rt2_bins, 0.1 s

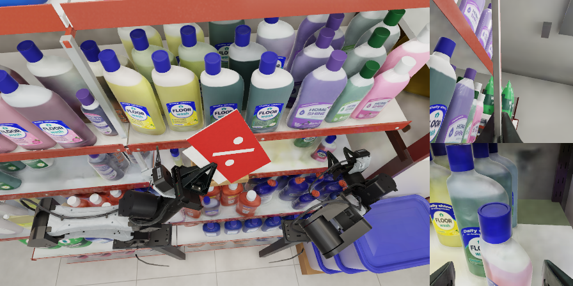R 240 -408 155, 97 21 -9, 20 -98 -3, 64. L 70 48 475, 35 -68 64, -94 -22 27, 3. Camera -136 41 959, 48 -1 -88, -3 -100 -1

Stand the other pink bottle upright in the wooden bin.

0 128 128 128 129 128 128 87 128 128 128 128 128 128 255
